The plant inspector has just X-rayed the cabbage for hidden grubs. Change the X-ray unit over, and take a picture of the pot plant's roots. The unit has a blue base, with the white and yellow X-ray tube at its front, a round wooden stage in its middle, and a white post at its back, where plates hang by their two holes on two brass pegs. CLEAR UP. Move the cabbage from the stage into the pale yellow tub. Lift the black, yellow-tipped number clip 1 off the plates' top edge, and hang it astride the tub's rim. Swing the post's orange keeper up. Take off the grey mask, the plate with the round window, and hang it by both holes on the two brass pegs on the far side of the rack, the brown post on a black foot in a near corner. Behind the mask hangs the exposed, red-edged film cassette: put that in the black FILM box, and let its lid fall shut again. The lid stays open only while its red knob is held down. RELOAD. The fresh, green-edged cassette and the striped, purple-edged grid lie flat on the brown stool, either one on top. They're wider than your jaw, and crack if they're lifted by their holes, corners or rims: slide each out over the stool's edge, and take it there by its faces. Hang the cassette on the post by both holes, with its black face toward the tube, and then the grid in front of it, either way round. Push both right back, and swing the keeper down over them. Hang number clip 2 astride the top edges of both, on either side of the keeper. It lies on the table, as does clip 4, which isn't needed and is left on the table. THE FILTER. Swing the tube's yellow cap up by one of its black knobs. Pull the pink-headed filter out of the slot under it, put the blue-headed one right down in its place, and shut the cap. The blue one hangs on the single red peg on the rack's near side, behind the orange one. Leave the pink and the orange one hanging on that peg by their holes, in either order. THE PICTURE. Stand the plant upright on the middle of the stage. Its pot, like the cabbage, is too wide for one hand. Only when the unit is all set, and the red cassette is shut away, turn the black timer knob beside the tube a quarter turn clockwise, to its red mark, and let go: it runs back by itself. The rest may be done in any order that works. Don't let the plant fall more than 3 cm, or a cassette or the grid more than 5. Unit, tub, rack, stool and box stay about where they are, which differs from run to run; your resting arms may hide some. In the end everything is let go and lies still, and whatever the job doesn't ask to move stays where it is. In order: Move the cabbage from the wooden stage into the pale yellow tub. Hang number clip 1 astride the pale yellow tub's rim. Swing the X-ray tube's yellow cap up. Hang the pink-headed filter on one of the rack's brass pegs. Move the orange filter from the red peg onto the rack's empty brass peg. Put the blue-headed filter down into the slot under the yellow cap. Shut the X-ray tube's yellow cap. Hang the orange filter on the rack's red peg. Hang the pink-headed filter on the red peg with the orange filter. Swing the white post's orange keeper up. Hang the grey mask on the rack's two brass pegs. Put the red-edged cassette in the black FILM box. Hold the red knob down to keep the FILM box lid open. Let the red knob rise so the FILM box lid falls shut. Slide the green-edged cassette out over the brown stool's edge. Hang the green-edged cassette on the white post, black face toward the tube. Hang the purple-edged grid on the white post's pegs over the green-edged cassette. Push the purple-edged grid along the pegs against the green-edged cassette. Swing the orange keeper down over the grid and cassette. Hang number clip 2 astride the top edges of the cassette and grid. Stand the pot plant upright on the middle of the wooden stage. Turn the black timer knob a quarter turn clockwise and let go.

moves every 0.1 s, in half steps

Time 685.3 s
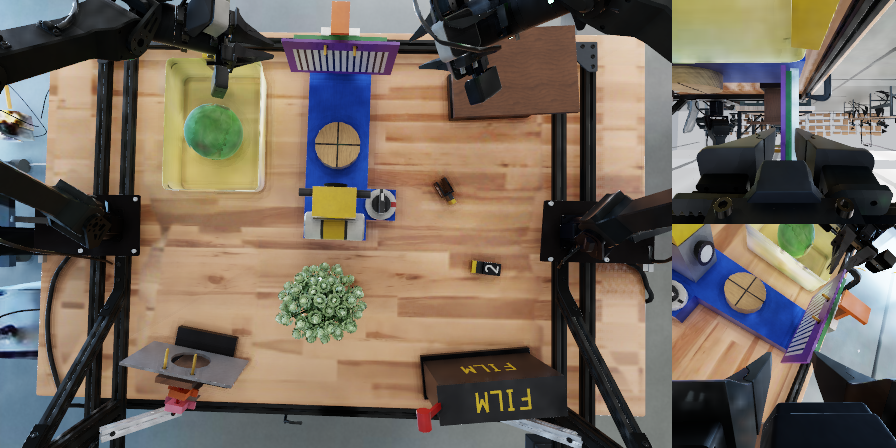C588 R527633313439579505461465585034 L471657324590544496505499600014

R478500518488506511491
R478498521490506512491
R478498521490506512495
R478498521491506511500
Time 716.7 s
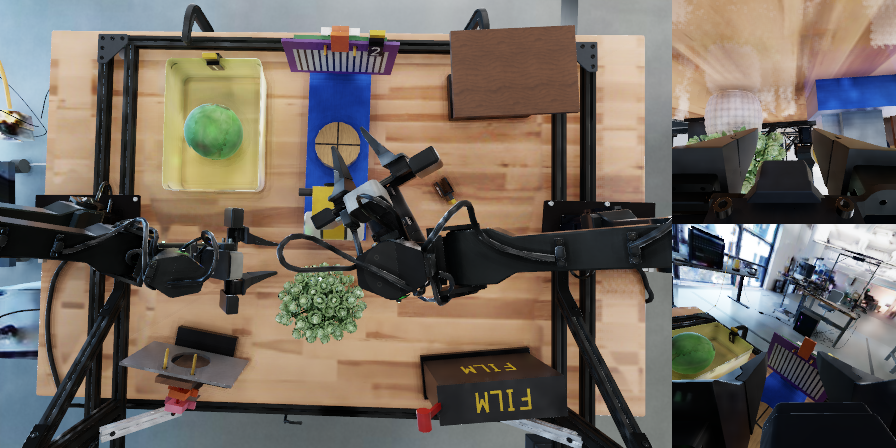C588 R502625278457515589583466545041 L470672234586551497507493599046

R502506490497492503500 L498500477497498494500
R502506490497490503500 L499502476497498494505
R503506489496488504500 L501504475499498493505
R503510486496488504500 L499502470497498491500
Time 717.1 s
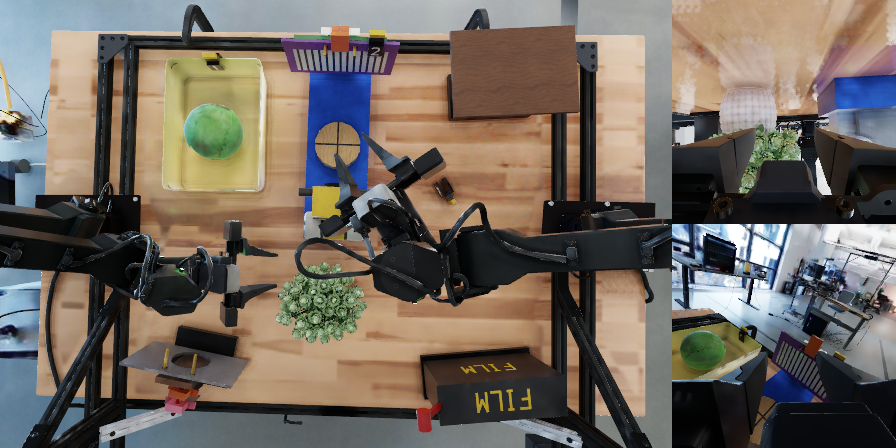C588 R502626276451516586580469552041 L470673228588547498506494600050

R502508484496488504500 L499502473496498493500
R503508486496488504500 L499504470496498493500
R503508489496488504500 L501504472496498493500
R505512482494484506500 L502502476496498493500
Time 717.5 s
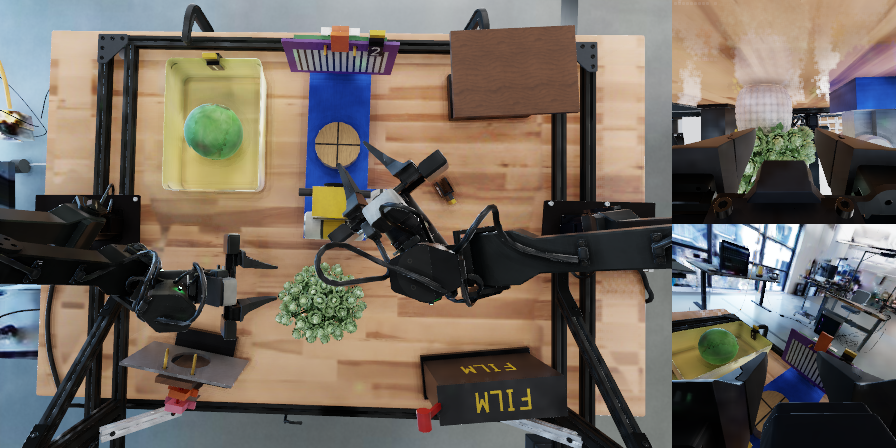C588 R503628273444517581576473559041 L470673223591542498504496600050

R506516478493480507500 L502502479497498494500
R506518475490478507500 L501504480
R505512482491484505500 L500502483497498497500
R506512480494486506500 L500504486
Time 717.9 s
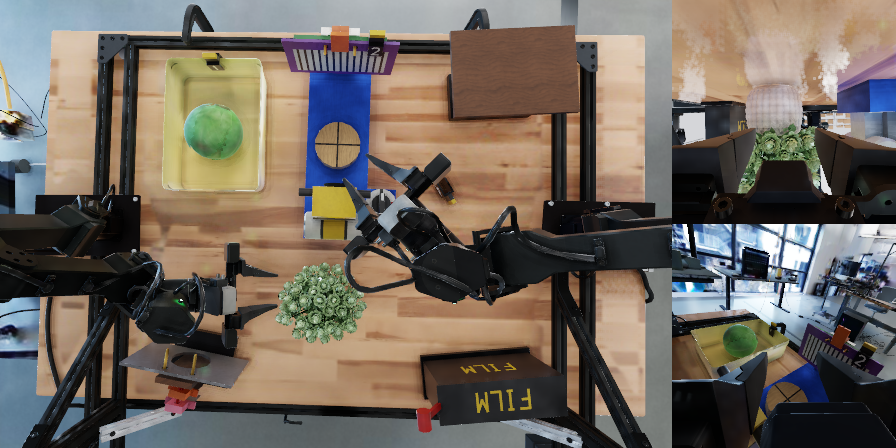C588 R505631269433519572569480569041 L470674219592540498503497600050

R506516478494484506500 L500502486497498497500
R508518476491482505500 L500502486499500496500
R506516475491482505500 L502504487
R506516475490484504505 L503502492
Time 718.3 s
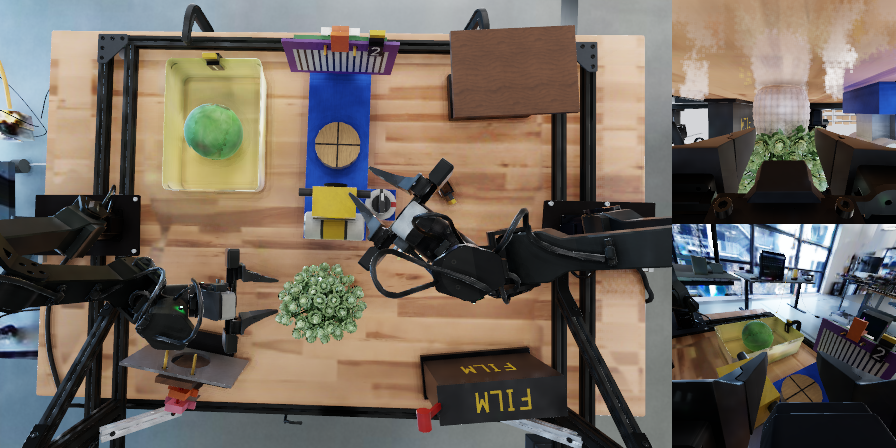C588 R506634265425520563561486578042 L470675217592538498503498600050

R506516475490484504505
R508516476491484505500
R508518476491482505500
R505512482493488504500
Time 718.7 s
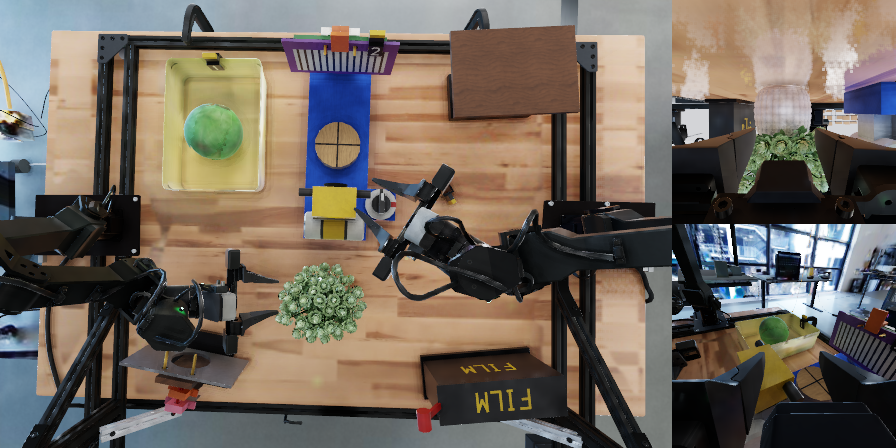C588 R508637260418522553553493584045 L471675216592538498503498600050

R506514483493488501500
R508514479493488501500
R508518476491486503500
R508518476491486503500
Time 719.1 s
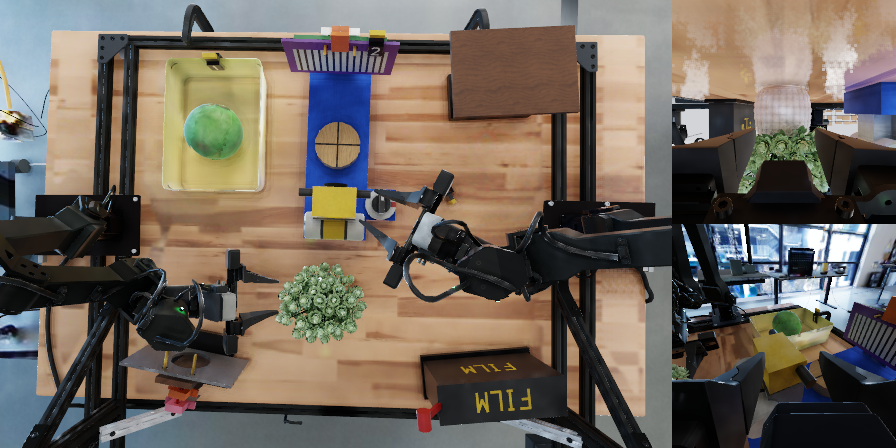C588 R509640256414523545546499589045 L471675216592538498503498600050

R508516476491486503500
R508516476491486503500
R506516475491486503500
R506518475492486500500
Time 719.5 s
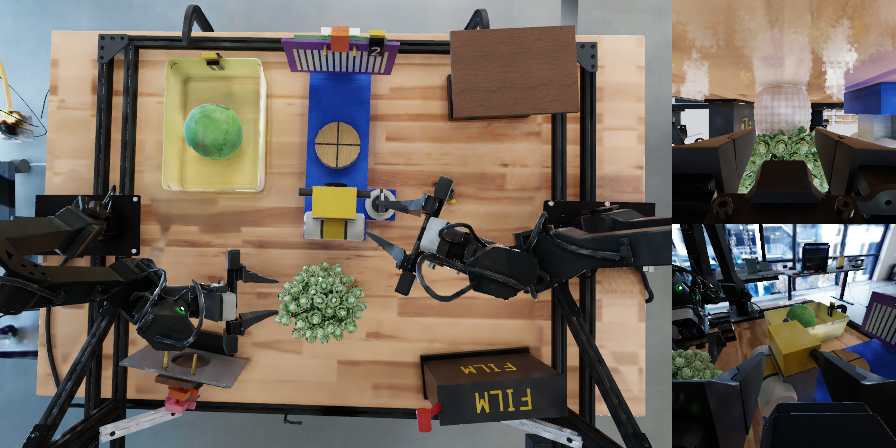C588 R511644252410524536538505592045 L471675216592538498503498600050

R509518475492488500500
R511518476492488500500
R506514480494490500500
R506514480494490500500
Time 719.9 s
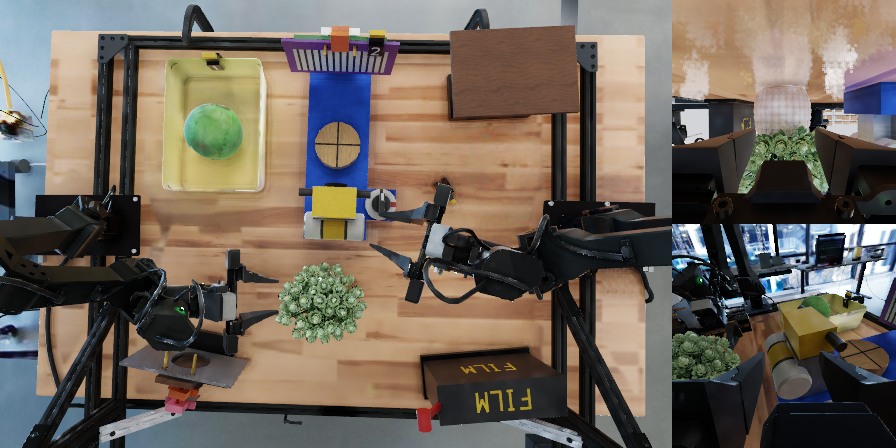C588 R513647247408526528531509595045 L471675216592538498503498600050

R506516478494490500500
R508518476493490498500
R506518475493488498500
R506520475493488498500
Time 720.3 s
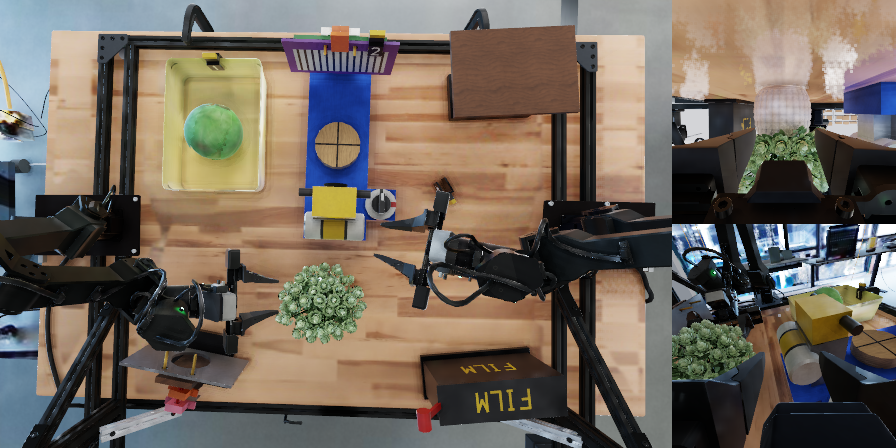C588 R514650243406528520524513596045 L471675216592538498503498600050

R508520473494488500500
R506516480496492498500
R503514480496492498500
R503518477497492497500
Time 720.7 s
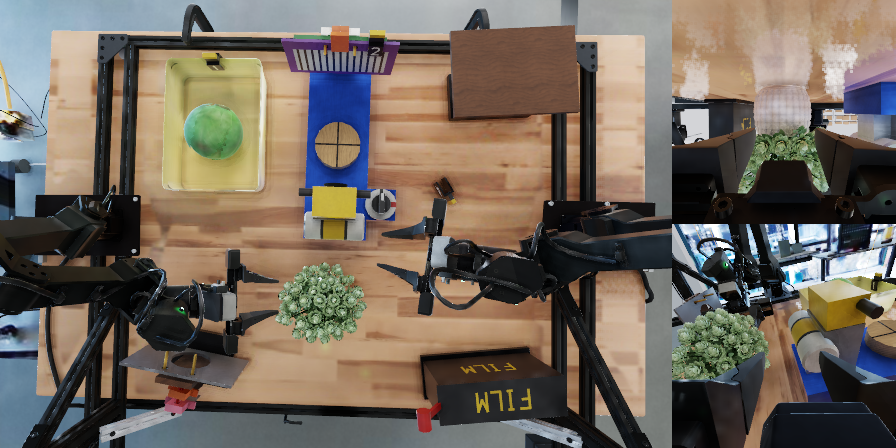C588 R515653239405529513519516597045 L471675216592538498503498600050

R503520475497492497500
R503520475499492496500
R503520475497492497500
R503520475497490497500
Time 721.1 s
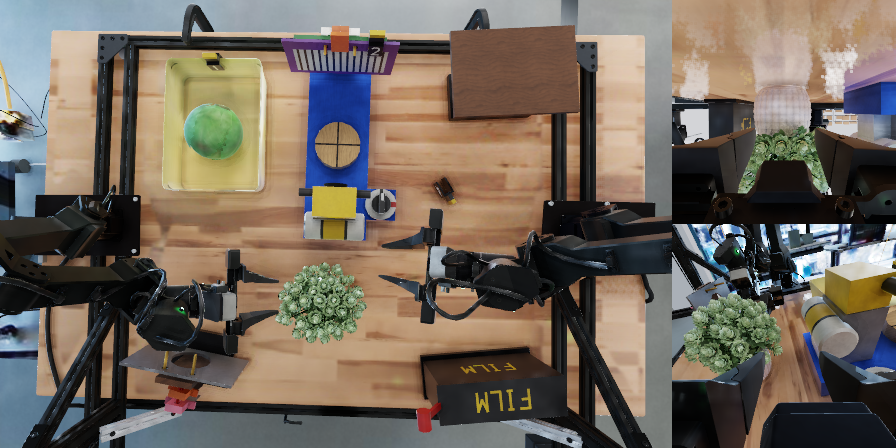C588 R516657234405532508514517598045 L471675216592538498503498600050

R502518476497490497500
R502518479499492496500
R499518479500494497505
R498518477503496497505
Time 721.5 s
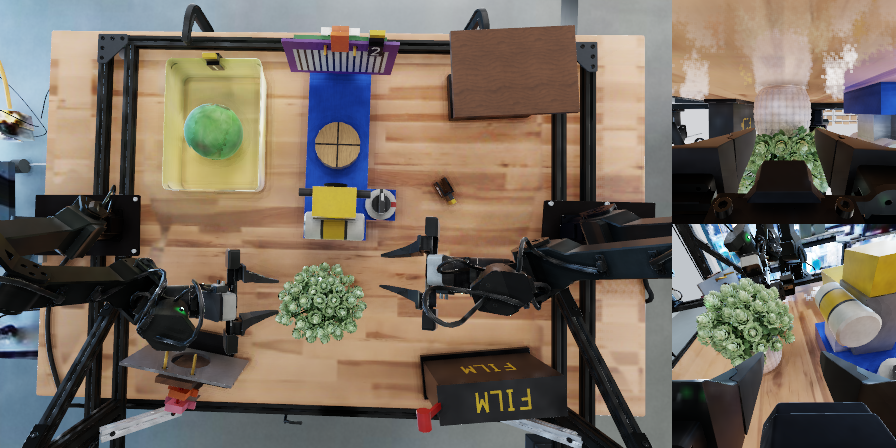C588 R517661229406534502509518598048 L471675216592538498503498600050

R496520476506496497500
R495520477506496497500
R494518476504496499500
R495518477503496497500
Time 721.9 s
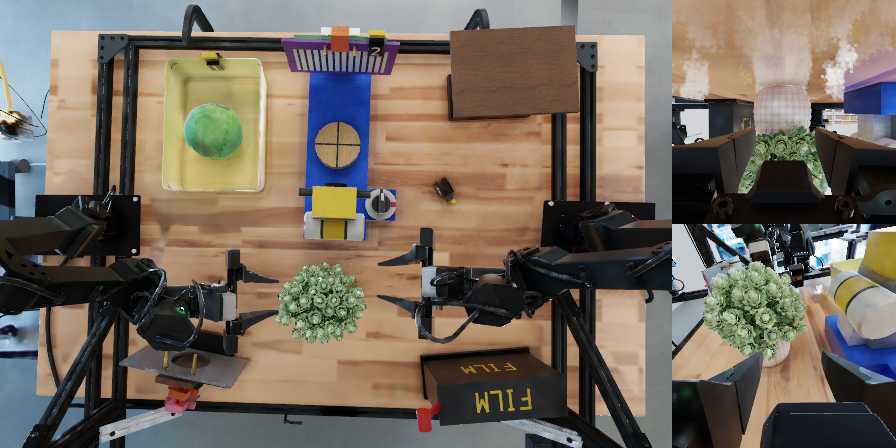C588 R516665225406535501506515599050 L471675216592538498503498600050

R496518479504496496500
R498512486
R495510489504498499500
R493512487506498500500
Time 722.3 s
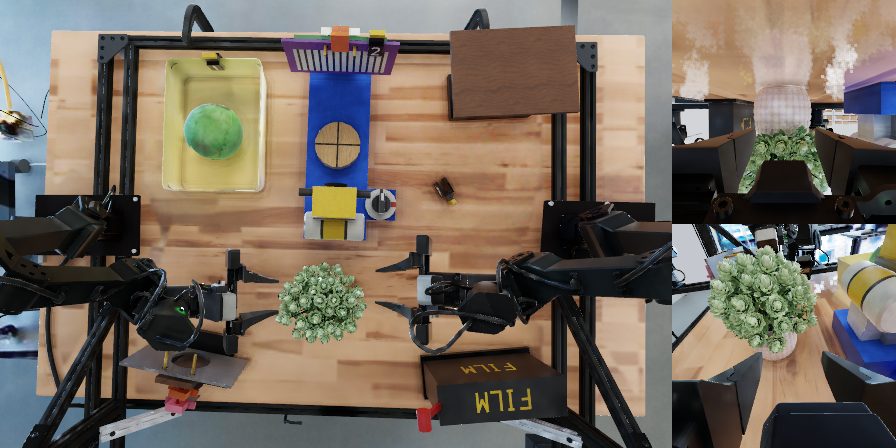C588 R515667222407537500505512599050 L471675216592538498503498600050

R495512486
R496510487504500499500
R496510490504500499500
R496510490504498499500
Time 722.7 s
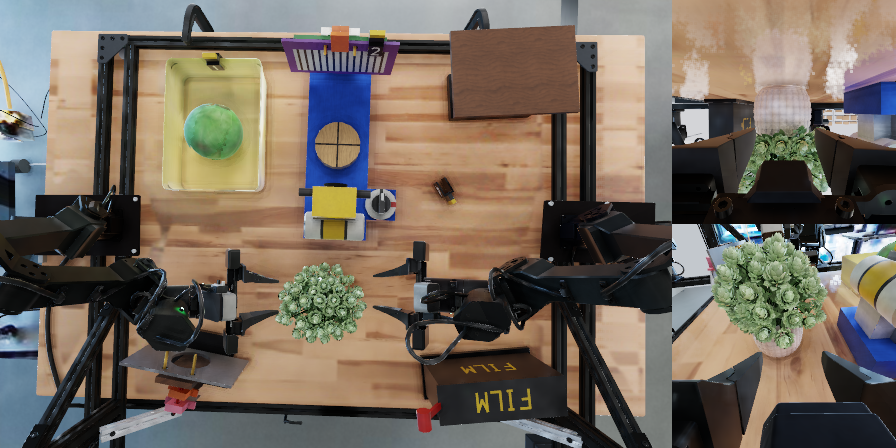C588 R514669220407537501504508600050 L471675216592538498503498600050

R496510490504498499500
R495506491
R497506491503500500500
R499506493503500500500
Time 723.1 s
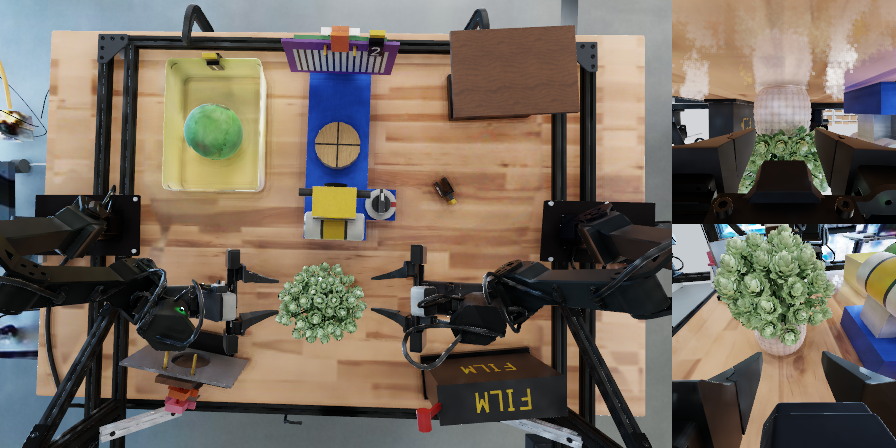C588 R514671219407538501504506600050 L471675216592538498503498600050

R497506491503500500500
R496506493504500499500
R496502496
R497502497
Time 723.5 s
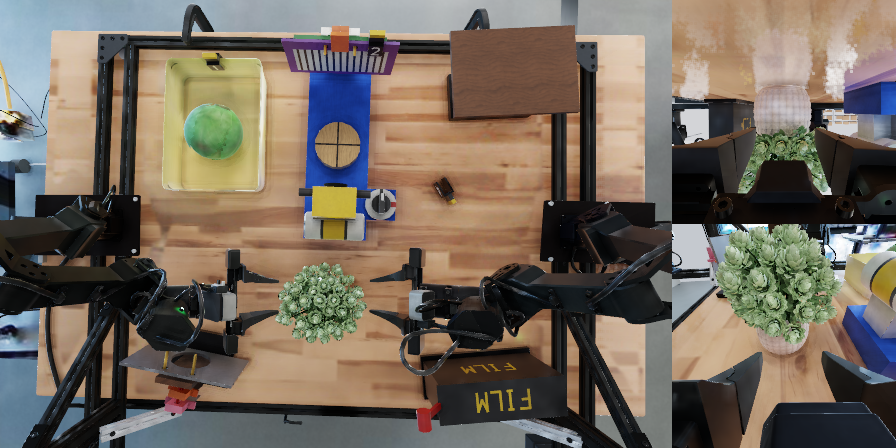C588 R513672218408538502504504600050 L471675216592538498503498600050

R499506496503498500500
R497506494
R497506494
R497504494503500500500
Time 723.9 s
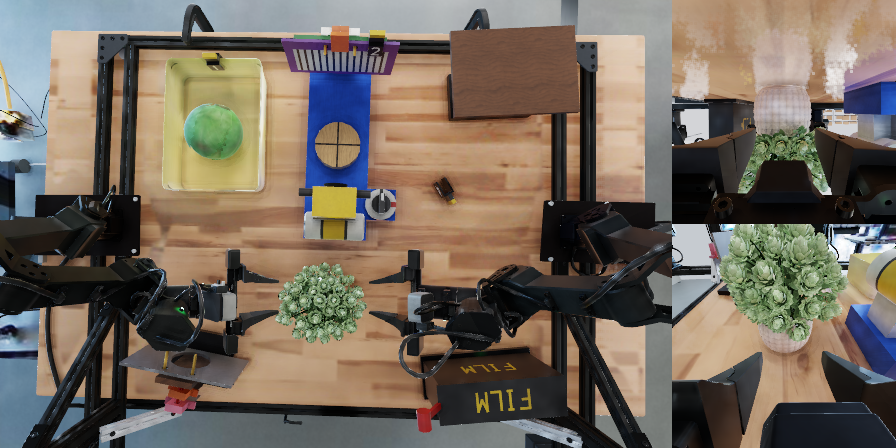C588 R513673217407538502503502600050 L471675216592538498503498600050

R499506496
R497506494
R499504496
hold
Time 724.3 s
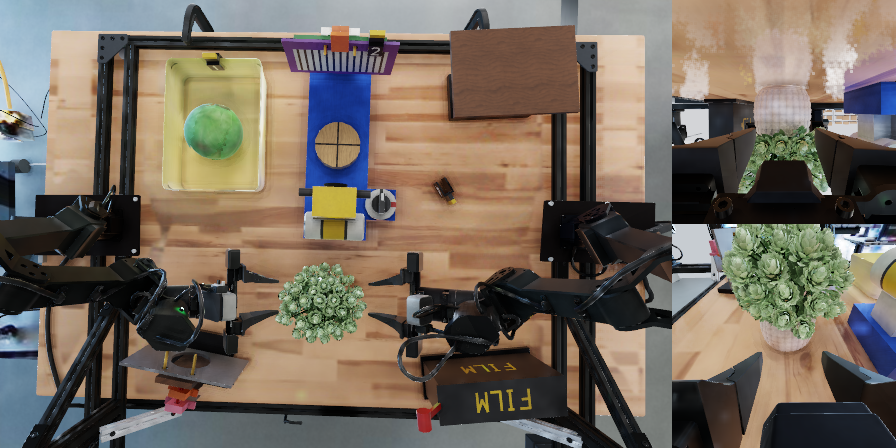C588 R513674216407538502503501600050 L471675216592538498503498600050

hold
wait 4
R492504500503500500500 L511504500499498499500
R484508498 L521508499
R482510498 L527508496
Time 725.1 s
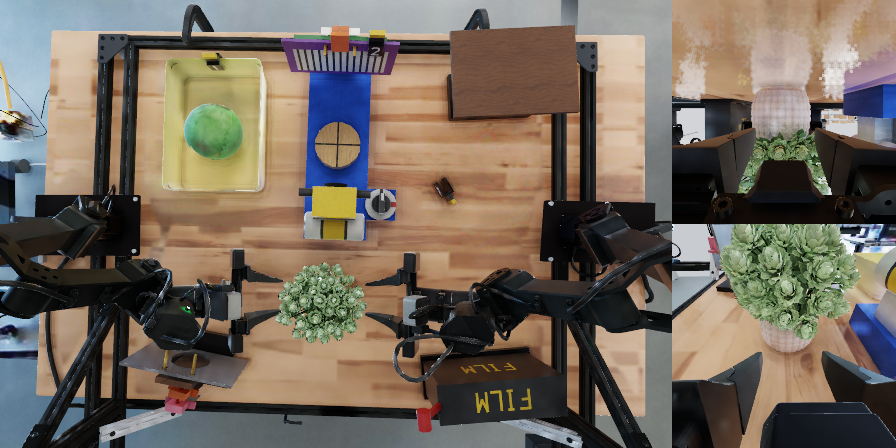C588 R511675216408538503503500600050 L473676217593538499501499600050

R482508498 L524508496
R484510498 L520510498
R487508498 L518508499
R487506498 L518506499
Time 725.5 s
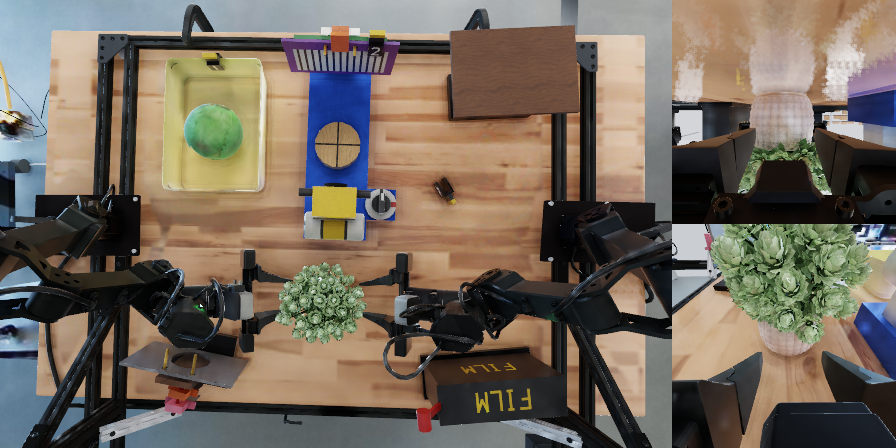C588 R508677215408538503503500600050 L477678216593538499502499600050

R487506498 L518506496
R489506500 L517506498
R492506500 L514504498
R490504498 L513504499
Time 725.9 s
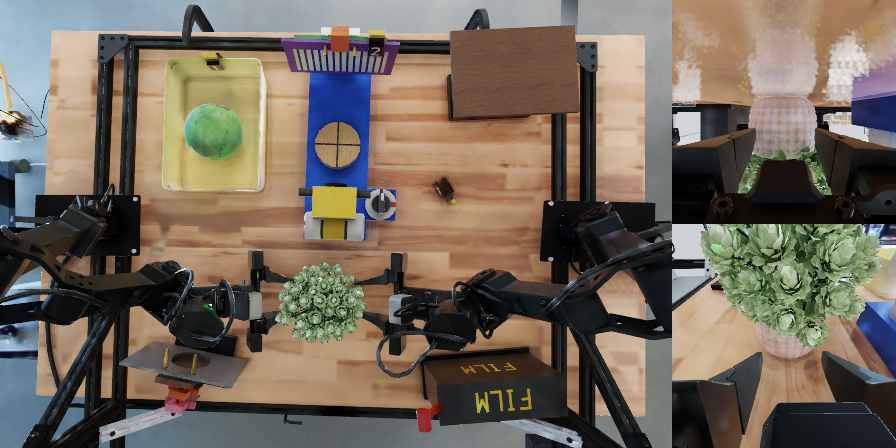C588 R506678216408538503503500600050 L480679216593538499502499600050

R490504498 L511504500
R494502500 L507502499
R496502498 L507500499
R494502500 L507500499
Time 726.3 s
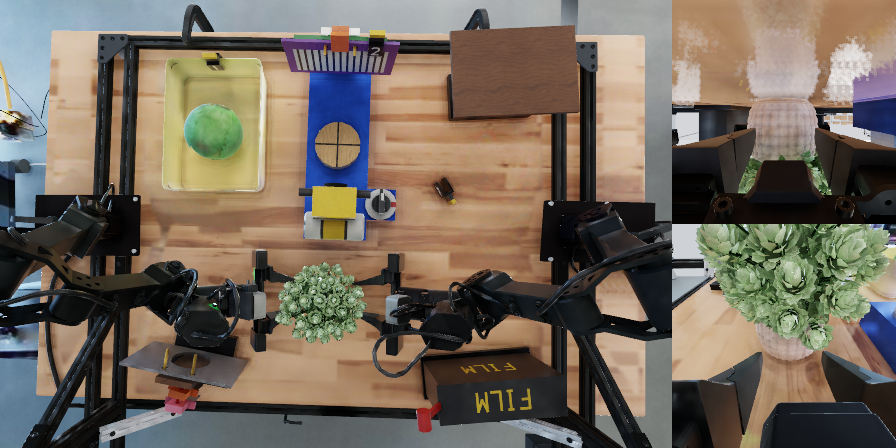C588 R505679215408538503504500600050 L482680216593538499502499600050

R493502501 L507500499
R492500500 L509500497
R492500500 L507502499
R493502498 L508502500
